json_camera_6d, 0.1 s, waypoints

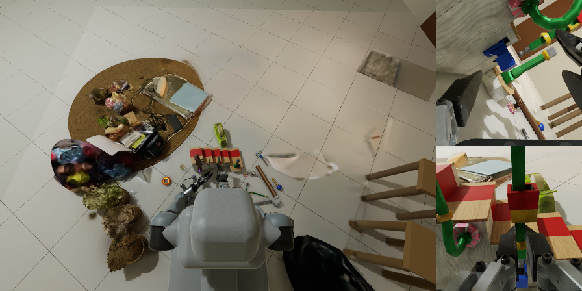R 6 149 1332, -19 -76 62, 98 -17 9, 10. L -58 215 1378, 75 -63 21, 29 3 -96, 79. Camera 1453, 2 -41 -91
{"right": {"position": [0.006, 0.149, 1.332], "rotation": [-0.034, -0.625, -0.780, 0.982, -0.168, 0.091], "gripper": 0.010}, "left": {"position": [-0.058, 0.215, 1.378], "rotation": [-0.596, -0.775, -0.210, 0.291, 0.034, -0.956], "gripper": 0.079}}

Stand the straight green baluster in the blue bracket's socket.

{"right": {"position": [0.004, 0.153, 1.336], "rotation": [-0.027, -0.617, -0.786, 0.980, -0.173, 0.102], "gripper": 0.000}, "left": {"position": [-0.059, 0.216, 1.378], "rotation": [-0.595, -0.775, -0.211, 0.291, 0.037, -0.956], "gripper": 0.080}}
